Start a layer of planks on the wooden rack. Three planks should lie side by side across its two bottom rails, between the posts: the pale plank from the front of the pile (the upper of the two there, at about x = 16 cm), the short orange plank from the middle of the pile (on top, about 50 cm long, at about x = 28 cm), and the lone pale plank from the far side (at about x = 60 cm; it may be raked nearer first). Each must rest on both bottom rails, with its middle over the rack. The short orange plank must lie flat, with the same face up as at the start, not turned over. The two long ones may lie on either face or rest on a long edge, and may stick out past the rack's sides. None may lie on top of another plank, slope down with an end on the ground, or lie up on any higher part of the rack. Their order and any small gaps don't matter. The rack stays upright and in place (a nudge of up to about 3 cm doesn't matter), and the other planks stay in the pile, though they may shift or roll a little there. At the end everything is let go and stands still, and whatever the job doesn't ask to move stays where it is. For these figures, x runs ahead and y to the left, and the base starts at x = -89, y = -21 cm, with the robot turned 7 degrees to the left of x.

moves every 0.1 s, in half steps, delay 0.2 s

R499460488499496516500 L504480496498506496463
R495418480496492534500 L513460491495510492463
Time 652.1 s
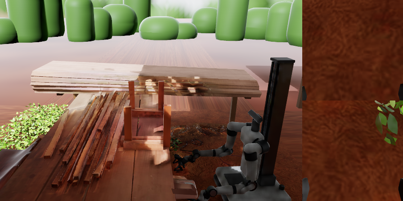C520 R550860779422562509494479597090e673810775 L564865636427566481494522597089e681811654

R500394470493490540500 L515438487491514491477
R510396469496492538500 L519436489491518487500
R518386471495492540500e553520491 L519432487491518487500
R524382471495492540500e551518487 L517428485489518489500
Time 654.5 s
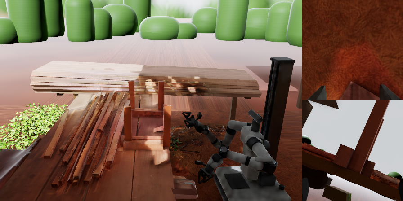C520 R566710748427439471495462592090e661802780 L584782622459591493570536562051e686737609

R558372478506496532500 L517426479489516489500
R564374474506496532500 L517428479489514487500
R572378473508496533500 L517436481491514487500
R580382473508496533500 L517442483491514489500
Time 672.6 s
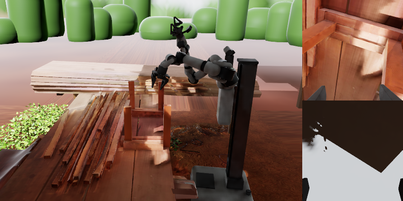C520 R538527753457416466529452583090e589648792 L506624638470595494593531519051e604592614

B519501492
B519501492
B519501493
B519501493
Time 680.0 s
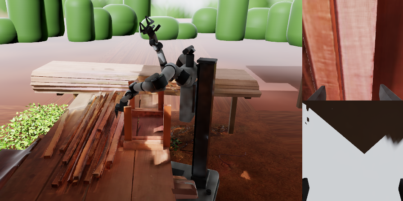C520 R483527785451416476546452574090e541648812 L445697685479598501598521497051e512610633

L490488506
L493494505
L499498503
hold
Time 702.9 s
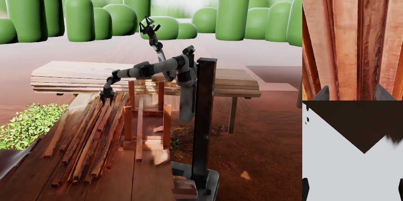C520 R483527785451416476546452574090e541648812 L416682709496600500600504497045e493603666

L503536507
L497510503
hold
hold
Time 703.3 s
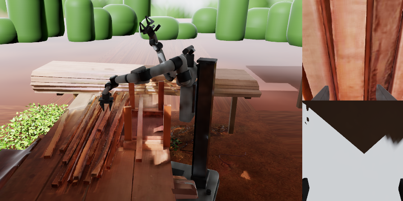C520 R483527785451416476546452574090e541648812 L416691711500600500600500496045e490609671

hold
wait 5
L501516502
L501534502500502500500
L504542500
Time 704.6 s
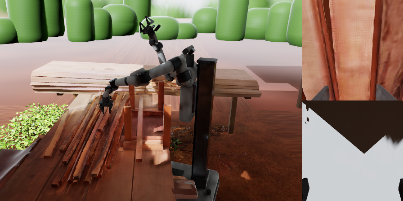C520 R483527785451416476546452574090e541648812 L415697711499600500600501495045e489613672

L502504499
hold
hold
L504504499
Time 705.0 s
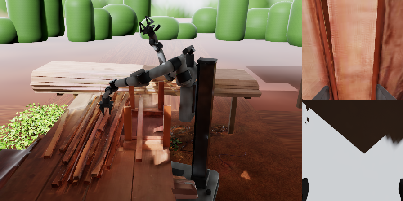C520 R483527785451416476546452574090e541648812 L415699711499600500600501495045e489614673

L507504495
L505504496500500500491
L505506496499500498491
L506508498499500498495
L508510499
L507512497
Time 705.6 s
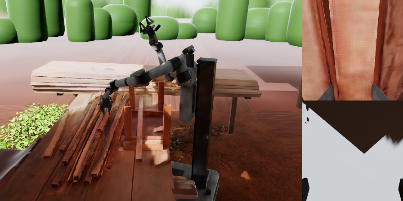C520 R483527785451416476546452574090e541648812 L415699711498600501600502495036e489614672

L505516496
L506518498
L507520497
L507518497499500498464
L507518497499500498464
L511520496499500496479
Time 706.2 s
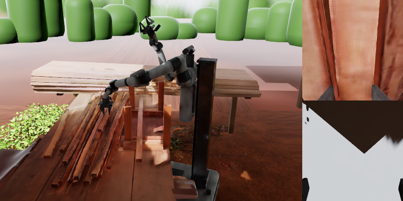C520 R483527785451416476546452574090e541648812 L415699711497600501600503495022e489614672

L516520496
L516520496498500494500
L516518496
L516518496
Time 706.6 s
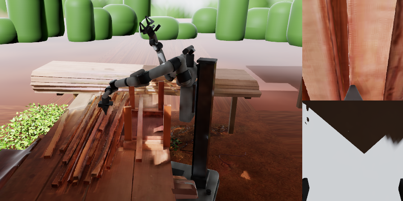C520 R483527785451416476546452574090e541648812 L414699711496600501600504495000e489614672

L516518496
L516518496
L516518496
L516518496
L516518496
L516518496
L516518496
L516518496
L516518496
L516518496
L516518496
L516518496
L516518496
L512498497
L509476496
L514466497499500496539
L514462497500500500539
L511466496500500500529
L508478493500498500509
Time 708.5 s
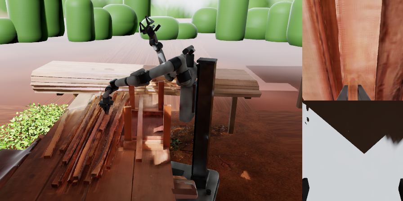C520 R483527785451416476546452574090e541648812 L417696712499600501600501494029e489613671

L507500495
L504516499
L501520497
L504522499
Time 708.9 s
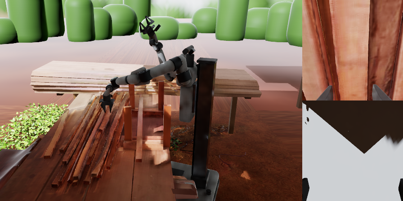C520 R483527785451416476546452574090e541648812 L417695711498600501600502494038e490611670

L500510500
hold
L497494499
L497494499
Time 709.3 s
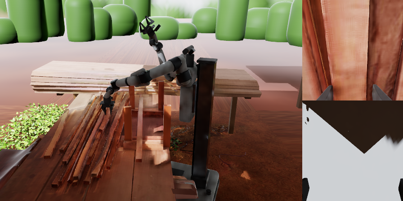C520 R483527785451416476546452574090e541648812 L418698711499600501600501495038e490613670

L497494499
L497494499
L499496498
hold
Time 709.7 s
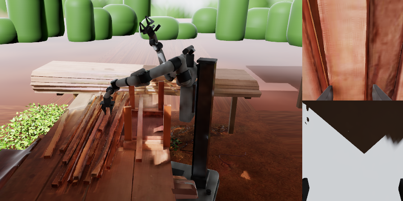C520 R483527785451416476546452574090e541648812 L418698711499600501600501495038e490613670

hold
L500498500500500500506
L500498500500500500506
hold
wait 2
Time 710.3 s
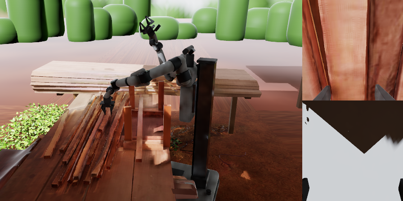C520 R483527785451416476546452574090e541648812 L418698711499600501600501495043e490613670

hold
L500502500
L500506500
L500510500
L500510500
L502512499
L501514504
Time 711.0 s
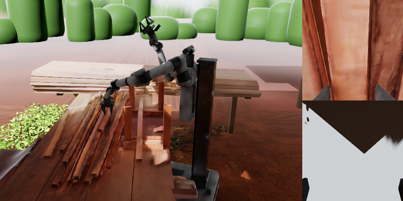C520 R483527785451416476546452574090e541648812 L418698711498600501600502495043e490613670

L501512504
L501508504
L501504502
hold
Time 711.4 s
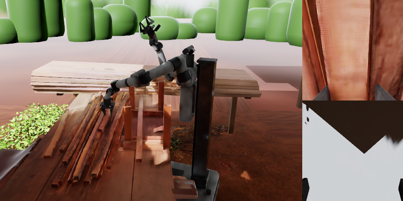C520 R483527785451416476546452574090e541648812 L418701710499600501600501495043e489614670

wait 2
L499500503500502500487
L499498503500500500487
L501498502499500498493
hold
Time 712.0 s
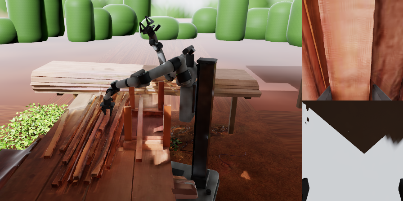C520 R483527785451416476546452574090e541648812 L418701710499600500600502495033e489614671

hold
hold
L501498502500500500467
hold
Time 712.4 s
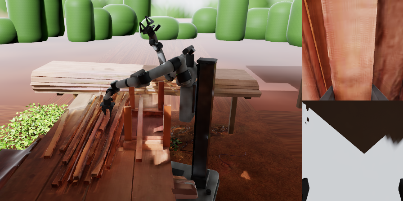C520 R483527785451416476546452574090e541648812 L418701710499600500600501495033e489614671

hold
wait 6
L500472500
L501444497
L510410481500496504490
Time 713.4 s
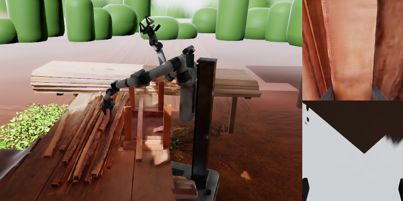C520 R483527785451416476546452574090e541648812 L418701711499600500600501495033e490613670

L515388462501494508490
L517378439499492513490
L521378427499490513490
L526378429499490513490
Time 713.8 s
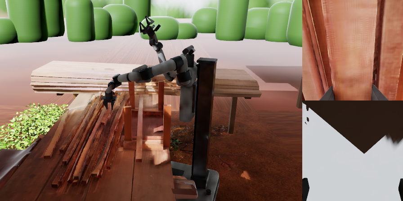C520 R483527785451416476546452574090e541648812 L422686709497600501600503495033e494604664

L525378432499490513490
L524384437501492513490
L524392441500492511490
L521418451499492509490
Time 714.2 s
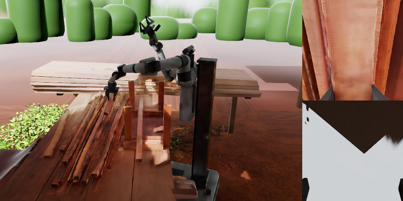C520 R483527785451416476546452574090e541648812 L428661696489599501599511500033e506590653

L516438464500494506490
L509468479
L504486488
L501494493
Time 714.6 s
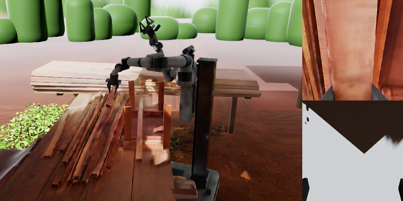C520 R483527785451416476546452574090e541648812 L431649690485599500599515503033e514584648

L501494493
L501494493
L501494493
L500496496
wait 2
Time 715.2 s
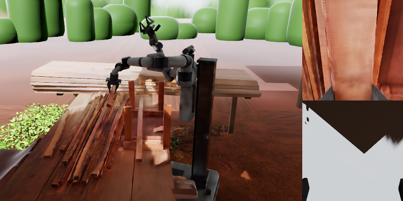C520 R483527785451416476546452574090e541648812 L431648689484599500599515503033e516583647

hold
L516460485500500504490
L531424470499498509490
L552404462501498513490
L565408463500498515490
L590442472499496507490
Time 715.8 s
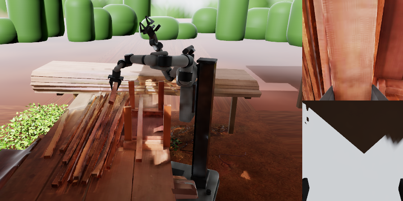C520 R483527785451416476546452574090e542648812 L438637686480598500598519503033e525581643

L603462482
L612480494
L611486498
L610500499
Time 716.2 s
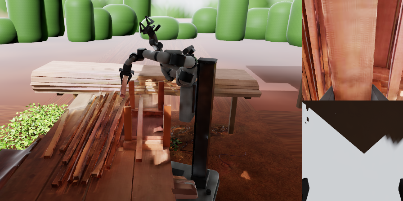C520 R483527785451416476546452574090e542648812 L456630683479598499598521503033e541579637

L607512498
L589544497500498500490
L572568497500498496490
L545594495501498493490
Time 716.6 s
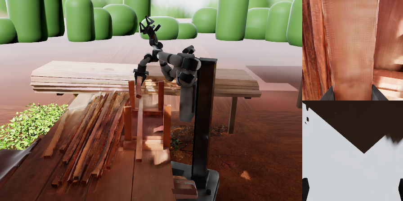C520 R483527785451416476546452574090e542648812 L482634684480598500598520503033e557585631

L525602497500498494490
L517612495500498489490
L518616497499500487490
L515616500499502487490
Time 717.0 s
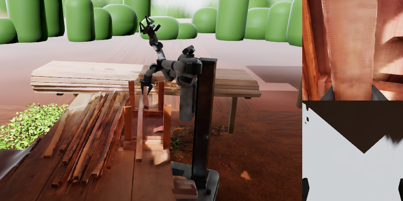C520 R483527785451416476546452574090e542648812 L489655683485599500599515505033e559588630

L512618502500502485490
L506620498500500483490
L507622497499500481490
L507600501497502488490
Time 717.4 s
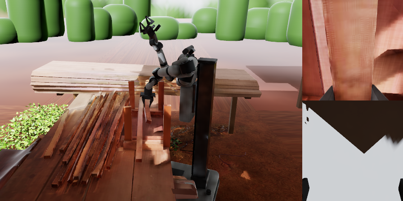C520 R483527785451416476546452574090e542648812 L492675683492600501600507505033e550587631

L507578501
L505554502e453504517
L505542502e465504514
L497526499
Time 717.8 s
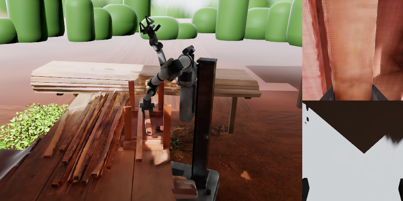C520 R483527785451416476546452574090e542648812 L493694683499600500600501505033e534588634

L491518506
L497512503
L498504501
L496500501
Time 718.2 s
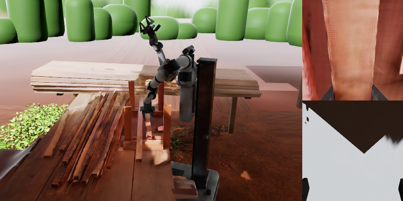C520 R483527785451416476546452574090e542648812 L493699683500600500600500505033e530589636

L496500501
L496502501
L496502501
L496500501
L496498501
hold
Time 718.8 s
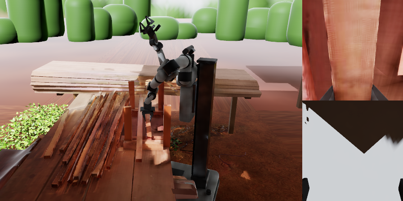C520 R483527785451416476546452574090e542648812 L493699683500600500600500504033e529589636

hold
L500500500500500500514
L500500500500500500510
L500498500500500500508
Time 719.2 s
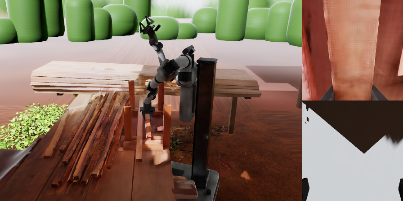C520 R483527785451416476546452574090e542648812 L493699683499600500600501504033e529589636

hold
hold
hold
L499456498
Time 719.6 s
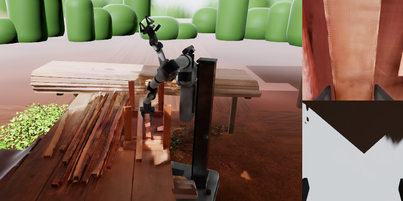C520 R483527785451416476546452574090e542648812 L492699683499600500600501504041e531588636

L495412498
L450394499
L416406495
L389420491
L387432493
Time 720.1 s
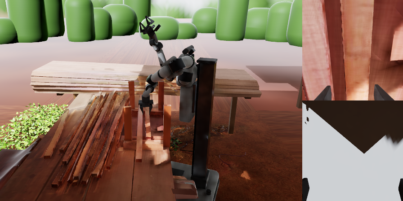C520 R483527785451416476546452574090e541648812 L485682683500600500600500505041e536585635

L384448486501502502509
L385458477499500503509
L387478461496488506505
L387492455496480510500
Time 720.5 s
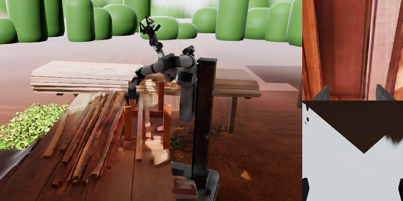C520 R483527785451416476546452574090e541648812 L463671680498600501600502505046e531583639

L393510444496476512500
L393518437497476514500
L399524437496478512500
L398524438496478512500
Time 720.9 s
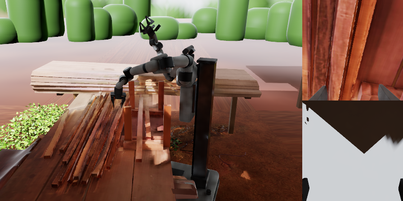C520 R483527785451416476546452574090e541648812 L436669667488599497597513522049e519586644

L404524444496480512500e443544519
L409522446496480512500e445546520
L436524454497484508500
L455524462495488504500
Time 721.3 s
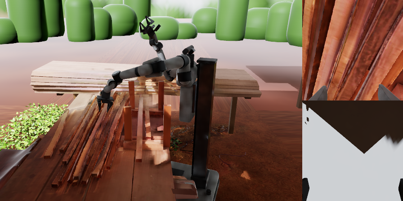C520 R483527785451416476546452574090e541648812 L417670657479598493591522535049e510592647

L473508487
L491502504
hold
hold
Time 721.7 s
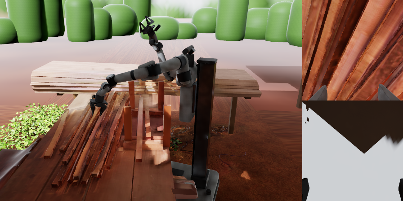C520 R483527785451416476546452574090e541648812 L409673650477597490587526541049e504596650

B504504496
B506508493
B509512489
B511514488
B511516487
B511516487
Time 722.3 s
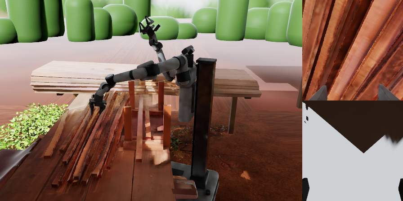C520 R482527785451416477548452574090e541648811 L406673652476597490588526539049e501596650

B510516488
B510516488
B510516488
B511516487
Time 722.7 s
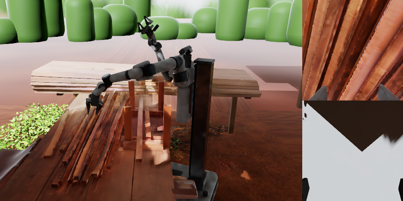C520 R479527785450416479550452572090e539648809 L400674654476597491589526537049e494597650

B511516487
B511516487
B510516487
B510516488
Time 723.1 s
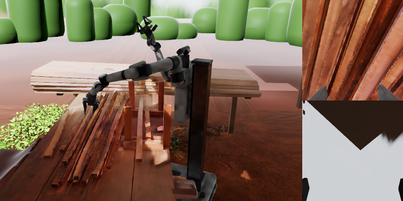C520 R477527785449416480552452571090e537648807 L394674656476597492590526534049e488597649

B510516488
B510516488
B511516487
B511516487
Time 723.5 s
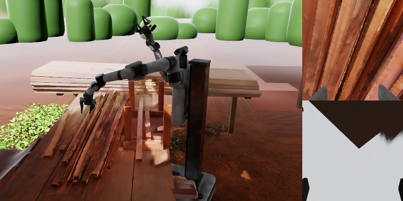C520 R475527785449416481553452570090e536648806 L389674658475597492591526532049e483597649

B511516487
B510517487
B510517487
B510517488
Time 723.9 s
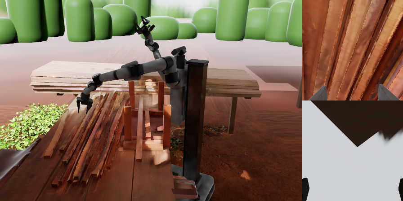C520 R473527785448416483556452568090e534648804 L382674661475597493592526529049e476597648

B510516488
B510516488
B511516487
B511516487
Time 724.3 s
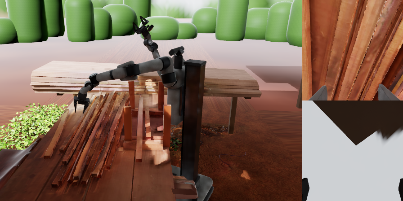C520 R471527785448416484557452566090e533648802 L377674663475597494593526527049e471597648

B511516487
B510516487
B510516487
B510516488
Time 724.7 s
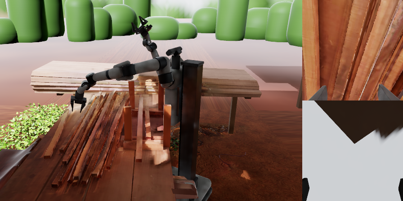C520 R468527785447416486559452565090e531648800 L371674666475597494594526524049e464597648

B510516488
B510516488
B510517487
B510517487
